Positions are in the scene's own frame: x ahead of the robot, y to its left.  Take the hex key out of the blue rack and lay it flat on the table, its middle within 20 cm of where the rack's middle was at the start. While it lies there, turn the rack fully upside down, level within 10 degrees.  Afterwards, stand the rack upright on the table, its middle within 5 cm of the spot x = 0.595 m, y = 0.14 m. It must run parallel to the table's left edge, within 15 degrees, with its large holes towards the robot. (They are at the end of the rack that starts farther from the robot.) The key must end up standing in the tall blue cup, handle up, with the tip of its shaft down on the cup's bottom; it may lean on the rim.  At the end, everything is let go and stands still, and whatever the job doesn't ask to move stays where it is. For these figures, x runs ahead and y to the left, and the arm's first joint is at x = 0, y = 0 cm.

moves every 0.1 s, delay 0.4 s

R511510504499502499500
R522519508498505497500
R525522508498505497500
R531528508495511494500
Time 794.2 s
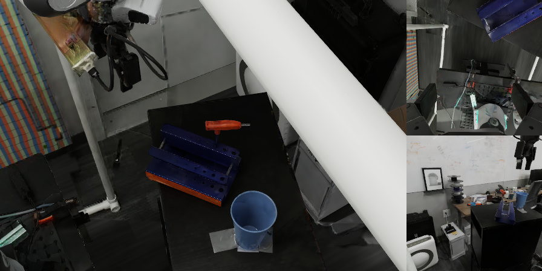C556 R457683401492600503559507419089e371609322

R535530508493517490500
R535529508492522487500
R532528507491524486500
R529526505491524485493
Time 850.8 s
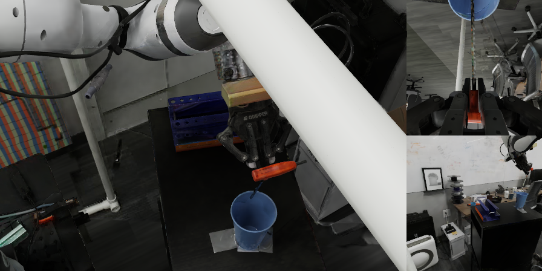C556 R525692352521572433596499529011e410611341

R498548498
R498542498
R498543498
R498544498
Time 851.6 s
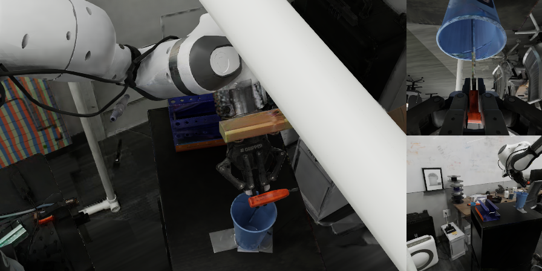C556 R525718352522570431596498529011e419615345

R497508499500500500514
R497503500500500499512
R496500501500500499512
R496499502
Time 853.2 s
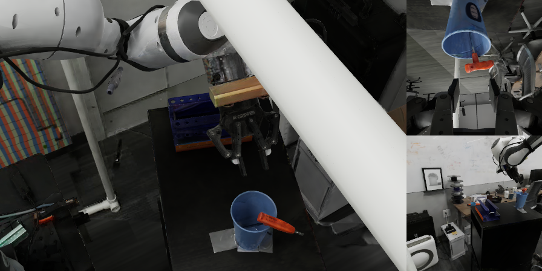C556 R523706366525569432595494530043e416614347

R491504499499501505500
R491504499499501505500
R493503500500501504500
R496502500
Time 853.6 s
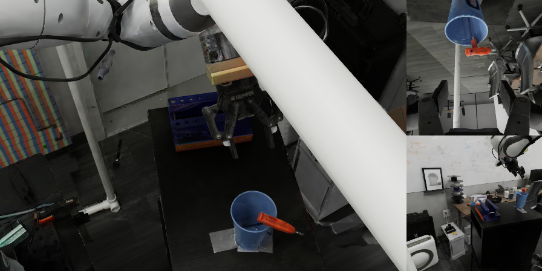C556 R522697367526569432595494530066e413613346

hold
hold
hold
hold
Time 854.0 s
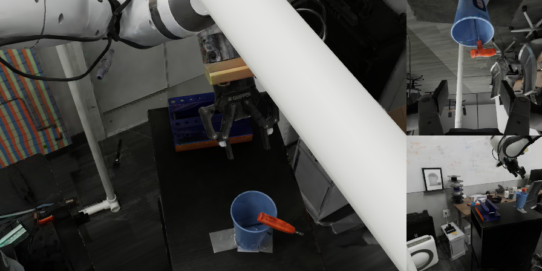C556 R520698367523569431596497529066e413613346

hold
hold
hold
hold
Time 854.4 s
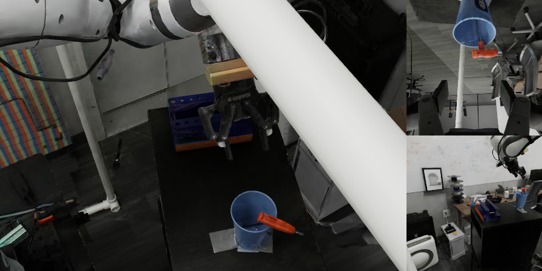C556 R520698367522569431596498529066e413613346

hold
hold
hold
hold
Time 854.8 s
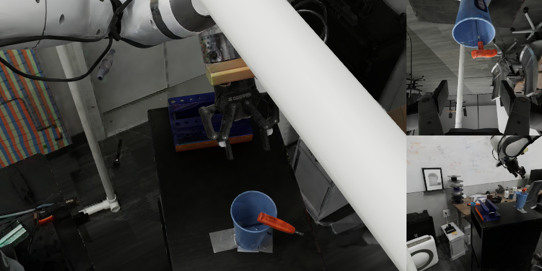C556 R520698367522569432596498529066e413613346

hold
hold
hold
hold
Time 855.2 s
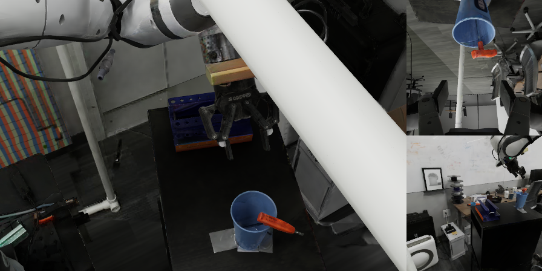C556 R520698367522569432596498529066e413613346

hold
hold
hold
hold
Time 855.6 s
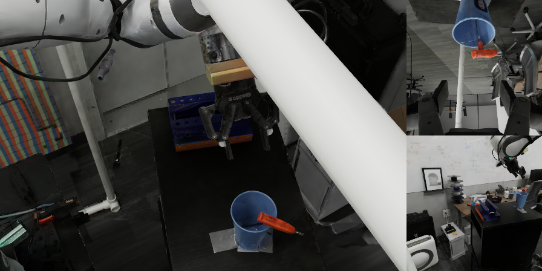C556 R520698367522569432596498529066e413613346

done
